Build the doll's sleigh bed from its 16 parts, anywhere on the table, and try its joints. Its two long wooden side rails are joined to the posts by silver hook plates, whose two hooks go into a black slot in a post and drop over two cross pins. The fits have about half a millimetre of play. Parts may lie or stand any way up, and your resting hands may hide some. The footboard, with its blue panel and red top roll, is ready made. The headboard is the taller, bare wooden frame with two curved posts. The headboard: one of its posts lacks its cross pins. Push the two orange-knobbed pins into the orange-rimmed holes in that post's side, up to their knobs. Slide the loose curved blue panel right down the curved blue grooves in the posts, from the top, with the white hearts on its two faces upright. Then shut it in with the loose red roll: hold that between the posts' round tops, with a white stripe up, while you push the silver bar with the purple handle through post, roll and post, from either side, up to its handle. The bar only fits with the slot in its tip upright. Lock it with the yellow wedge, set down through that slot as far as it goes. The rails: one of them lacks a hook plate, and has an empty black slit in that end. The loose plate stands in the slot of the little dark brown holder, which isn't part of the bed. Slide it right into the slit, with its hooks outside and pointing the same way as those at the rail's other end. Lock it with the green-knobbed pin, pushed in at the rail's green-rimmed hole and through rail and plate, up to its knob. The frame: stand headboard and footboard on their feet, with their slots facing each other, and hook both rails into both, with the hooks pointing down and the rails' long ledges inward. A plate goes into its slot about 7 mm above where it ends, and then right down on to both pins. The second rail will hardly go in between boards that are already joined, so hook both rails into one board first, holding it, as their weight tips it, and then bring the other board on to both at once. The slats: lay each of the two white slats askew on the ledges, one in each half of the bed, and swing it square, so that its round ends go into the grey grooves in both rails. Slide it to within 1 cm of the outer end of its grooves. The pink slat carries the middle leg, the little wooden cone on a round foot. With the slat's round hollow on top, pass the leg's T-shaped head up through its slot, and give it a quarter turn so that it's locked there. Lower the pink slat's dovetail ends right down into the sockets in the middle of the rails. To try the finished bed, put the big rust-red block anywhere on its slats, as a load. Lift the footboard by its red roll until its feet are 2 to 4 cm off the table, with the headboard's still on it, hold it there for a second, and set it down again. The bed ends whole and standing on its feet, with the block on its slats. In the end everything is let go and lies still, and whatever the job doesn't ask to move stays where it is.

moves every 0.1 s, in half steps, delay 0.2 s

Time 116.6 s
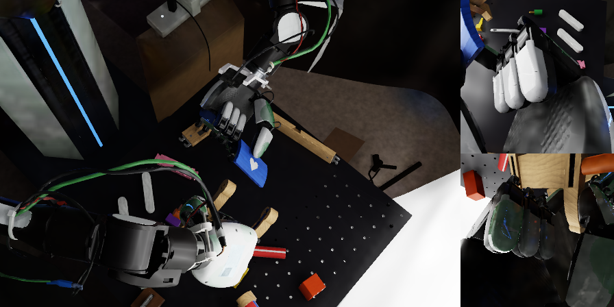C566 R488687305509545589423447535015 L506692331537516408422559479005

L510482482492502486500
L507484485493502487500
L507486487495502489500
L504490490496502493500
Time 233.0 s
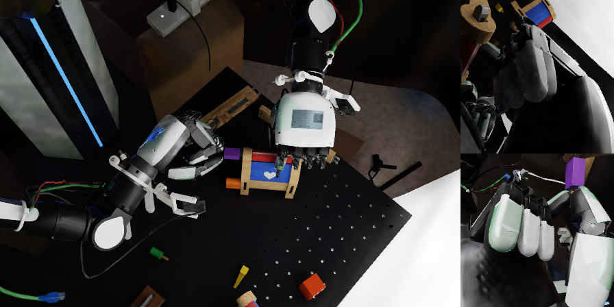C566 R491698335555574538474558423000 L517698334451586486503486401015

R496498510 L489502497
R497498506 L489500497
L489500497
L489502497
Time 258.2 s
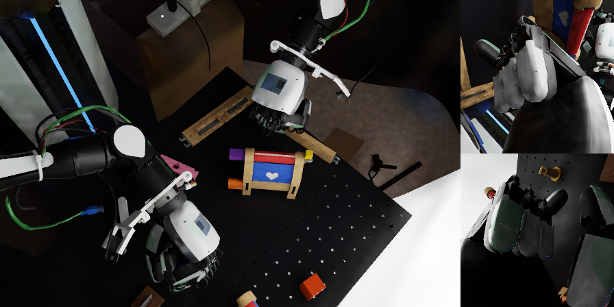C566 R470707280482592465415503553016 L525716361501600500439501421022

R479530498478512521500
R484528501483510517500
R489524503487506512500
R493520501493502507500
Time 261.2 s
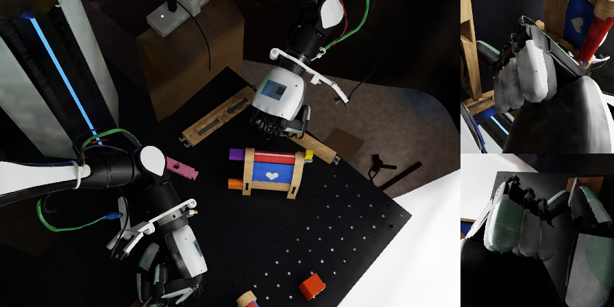C566 R461722274461577450422500562001 L525722361500600499439500421010

hold
R499486499 L503486500
R499472499 L503472500
R500466500 L501460499
R499460496 L503450494
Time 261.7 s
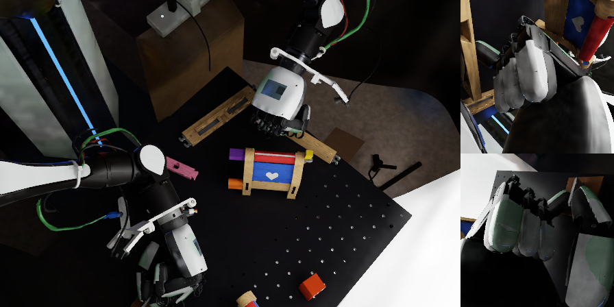C566 R461721275460577450421499562001 L525722361501600501439501421009

R499474496 L507454496
R499488496 L509464497
R497496497 L507474499
L506476497
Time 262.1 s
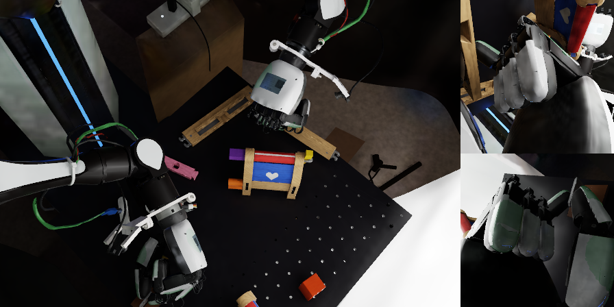C566 R461716275461577450421500562001 L524716361500600501438501421009

L503482497
L503488497
L504492499
L504494499
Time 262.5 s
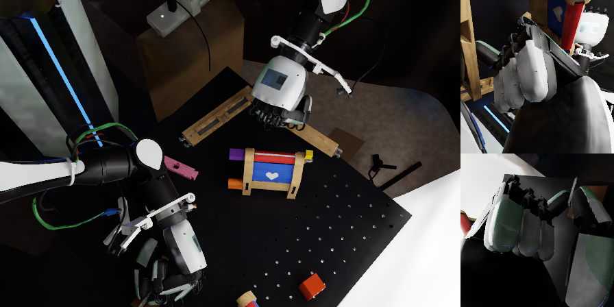C566 R461716275461577450421500562001 L524713361500600501438501421009

L503494497
L501494499
L501494499
hold
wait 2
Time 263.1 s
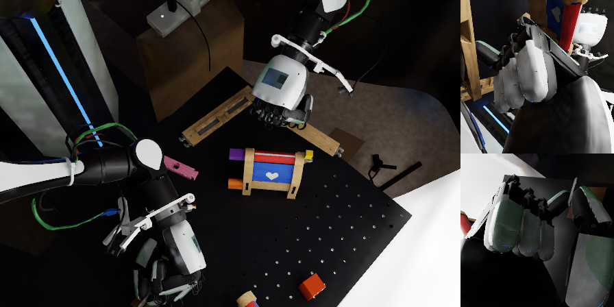C566 R461716275461577450421500562001 L525712361501600500439501421009

hold
R503496500504496496500 L502492496503500503496
R507490499509492492500 L502484493503500506496
R506480500513486488500 L503468483501502507496
R501472499516482485500 L505462482504502510496
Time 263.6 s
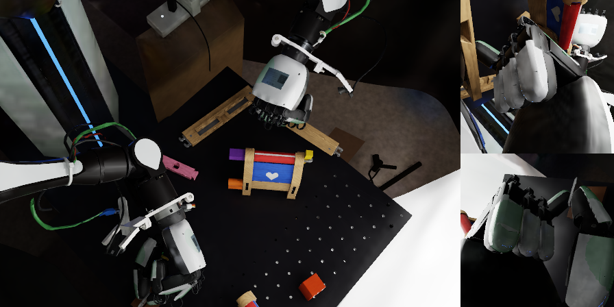C566 R461716275462578451420500561001 L524712361499600502439501421009

R497464503520478481500 L506448478505502511496
R493456504522478479500 L506440472505502514496
R490450504522478479500 L506430469505502514496
R490446504522478479500 L506426466507500516496
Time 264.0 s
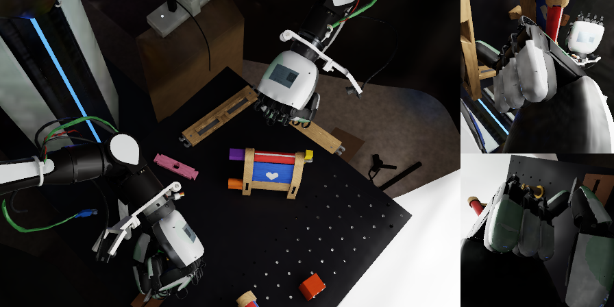C566 R463712278478588458413502549001 L525704360490599509439501421009

R490444504522478476500 L504422463507500516496
R490442507522480476500 L502420462507500516496
R488440508522480479500 L497418462508500514496
R490438510523480478500 L492418460508500514496
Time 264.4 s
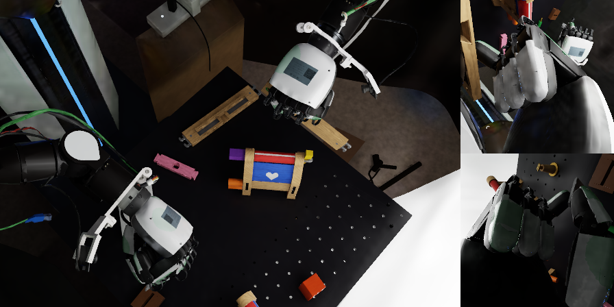C566 R464703281498596471407509535001 L526692357478596518440501420009

R491436511522480476500 L487418457508500514496
R490438512522480479500 L483420459511500514496
R490440515523478481500 L476424457512500513496
R494438517523478481500 L470428454512500513496
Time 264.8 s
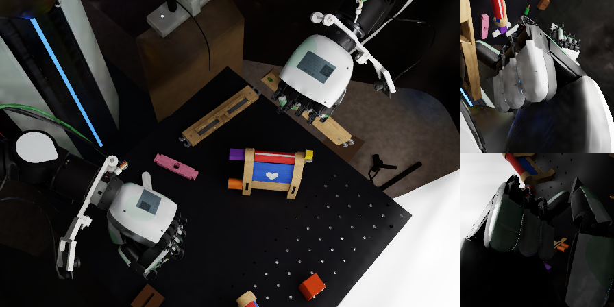C566 R464693286516598488404518523001 L525677352467591526443502418009

R494438514522478482500 L462436451514500514496
R495440515523478481500 L456444451515500516496
R497444520523474484500 L450460451517502515496
R498446518522474485500 L446472452518502516496
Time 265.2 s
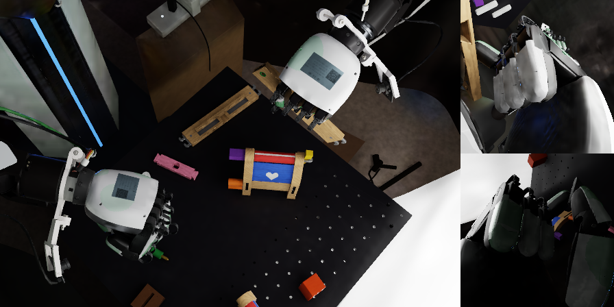C566 R464682292528596509404527510001 L519665346456583534445505417009

R501448524522472488500 L442484453519502517496
R504448527519468491500 L440494455518500519496
R506450530516464493500 L440510458518500519496
R506452530516464493500 L441518462518500519496
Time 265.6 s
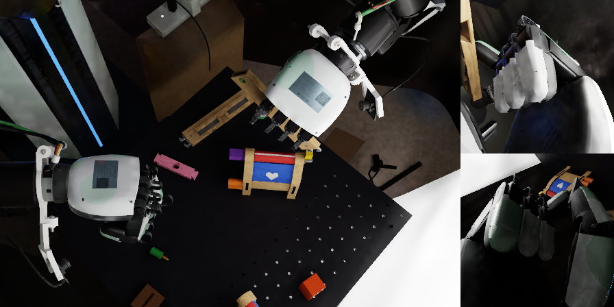C566 R464672299532590530406535496001 L510659338445572542446507416009

R508454531513462496500 L439524465518500519496
R509456536511460500500 L437528466518502519496
R512458536508460503500 L433534470515502522496
R513460537506460506500 L429538471515502522496
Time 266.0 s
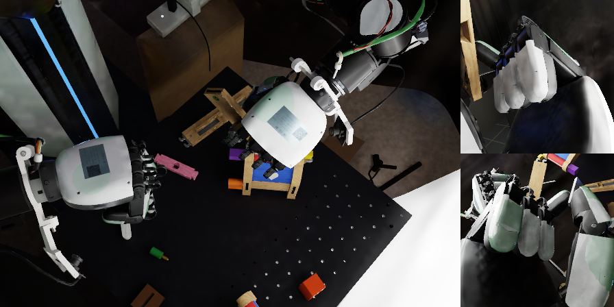C566 R464664305525585546410538478001 L499661332435558549445509417009

R512474524501474504500 L454528483510502513496
R511476526500472506500 L456530489508502512496
R508474531500466508500 L448530486507500519496
R511468534498462513500 L447532487507498519496
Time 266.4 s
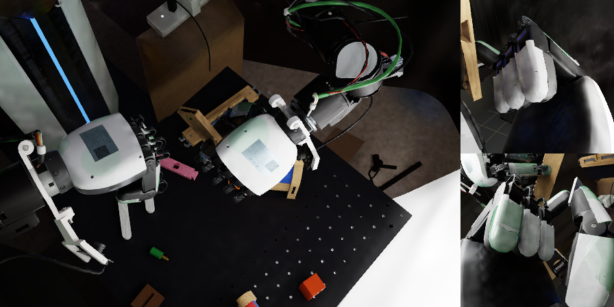C566 R465658311511584554416537461001 L489666328429546553444509418009

R513468537495460515500 L454540492508500514496
R513468537491460517500 L462530495505500511496
R515470539490460518500 L470522495504500510496
R515470539488462520500 L482514498
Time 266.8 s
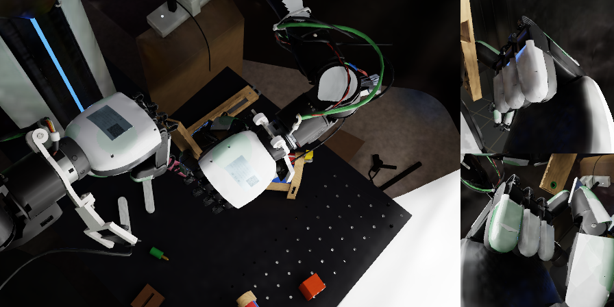C566 R465653316491584553424529442001 L480670325423536553444504417009

R515474539487466521500 L492508500
R512482527490476512500 L497504500
R514488526491480511500
R511494523491482514500
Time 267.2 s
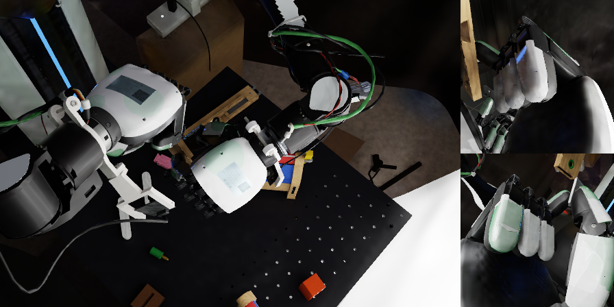C566 R466649322470585544435515425001 L478672325422533554444503417009

R511496517493486513500
R514500517496490507500
R515504513
R512508510
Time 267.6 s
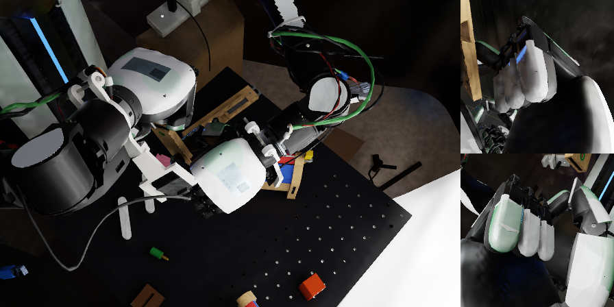C566 R468647325460584537442508419001 L477673325422533554444504417009

R512508510
R512508510
R510504507
R506502503
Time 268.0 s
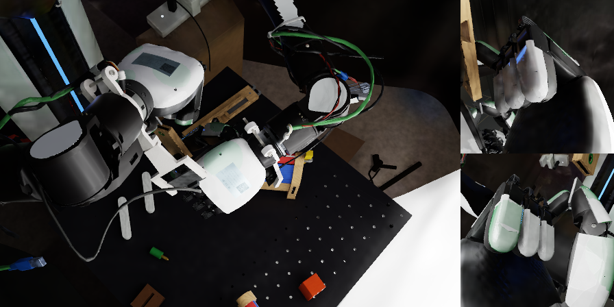C566 R470649327459584535443507418001 L477673325422533554444504417009

hold
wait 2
R500506500497496500500
R499512499494494500500
R497510500494494500500
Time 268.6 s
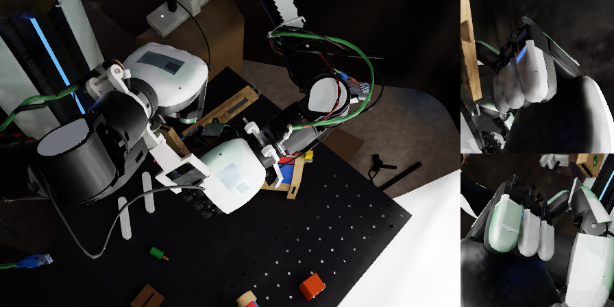C566 R471649328459584535444507418001 L477673325422533554444504417009

R499510499494496500500
R499512499496494498500
R499510501
R497506503
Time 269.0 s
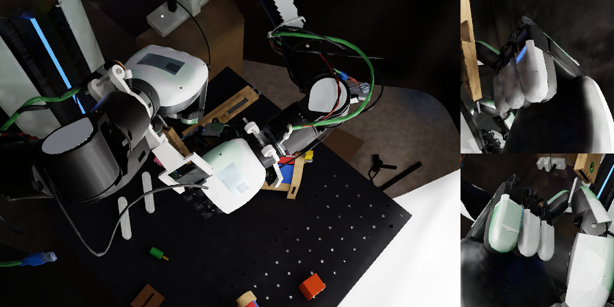C566 R471651327459586531446505416001 L477673325422533554444504417009

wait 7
R501502499
R501504499
R503506497
R503508497
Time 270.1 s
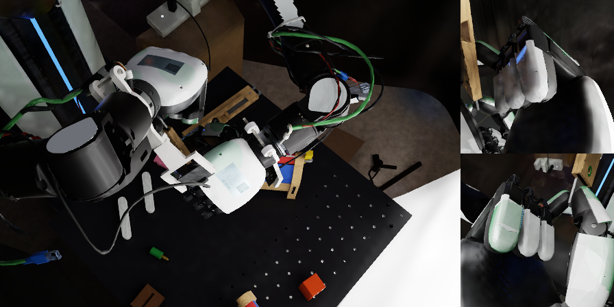C566 R471652328458586530447504415001 L477673325422533554444504417009

R504510499
R504512496
R504508496
R503504494
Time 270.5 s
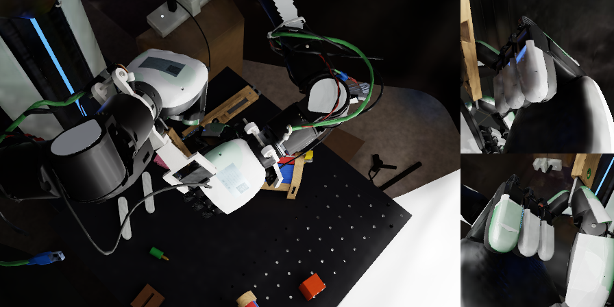C566 R471653328458586529448504414001 L477673325423533554444504417008

R502502496
hold
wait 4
R501506499501504499500
R501508501
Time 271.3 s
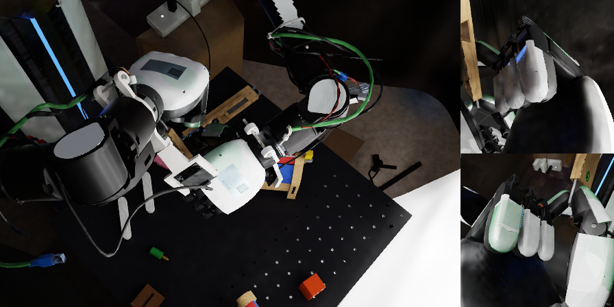C566 R471654327458586529448504415001 L477674325422532554444504417008

R503510500501504499500
R503510497
R503506497
R503504497
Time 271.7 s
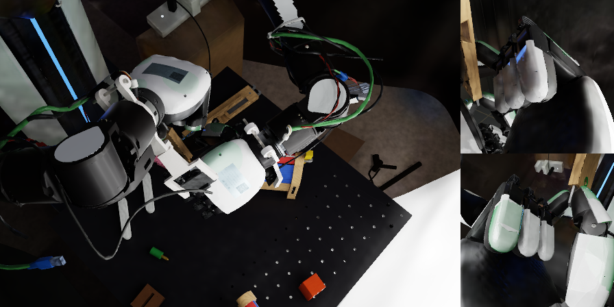C566 R472656327459586531446505416001 L477674325423533554444504417008

hold
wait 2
R501500499500502500520
R501500499500502500520
R500500500500502500516
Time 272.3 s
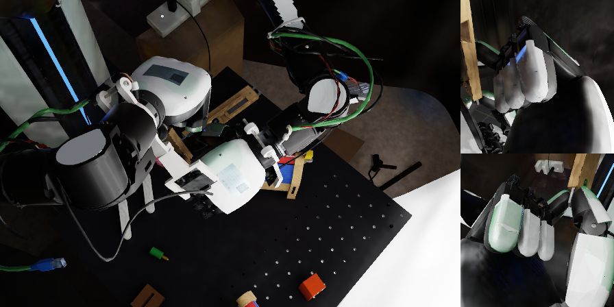C566 R472656327459586531446505416002 L477674325423533554444504417008

R497500500500500500510
R499500501500498500507 L501504501
R499498501500498500506 L501504501
R500498503500500500505
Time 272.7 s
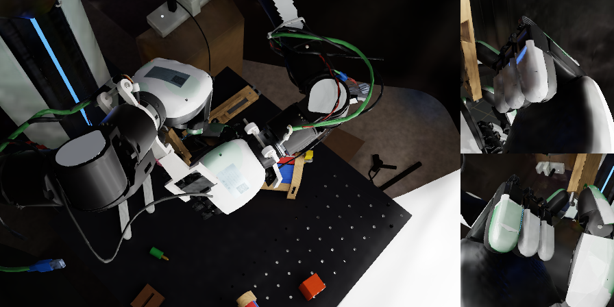C566 R472656327460586531445505416012 L477673325422532554444503417008

R499500501500500500505
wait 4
R509484495
R516470490
R519464482500502497513
R516466479500502494513
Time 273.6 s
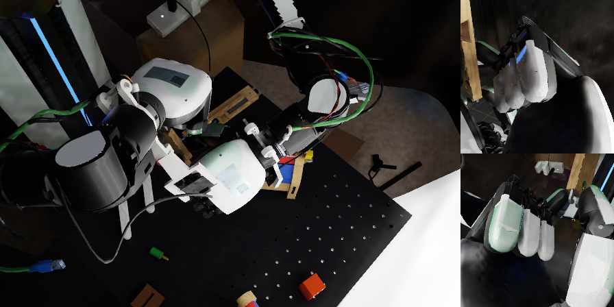C566 R472655326459586531446504416014 L477673325422532554444504417008

R498484463503504489511
R483500450505506485508
R466520438506510483506 L501502501494500500496
R458532430505514482505 L501502501490502501496
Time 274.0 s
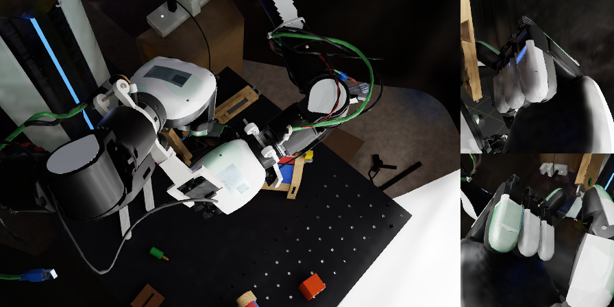C566 R474650322465588532445508417020 L477673325422532554444504417008

R463530444505512487505 L500502503491502503496
R463538444503512492505 L504502502483500502496
R465542443502512490505 L506500500476500504496
R470538454500510492505 L506500500482500504496
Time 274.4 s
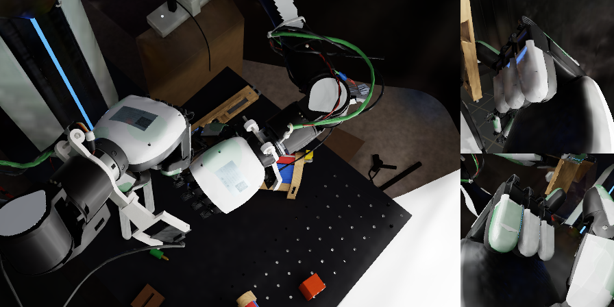C566 R469655311477591535443516420021 L477673325423536552443497418008

R470546454500512494505 L507502499480500502496
R473554457499510496500 L506502497473498504496
R475550463497508500500 L504498499477498505496
R477556464494506503500 L507502502479498504496
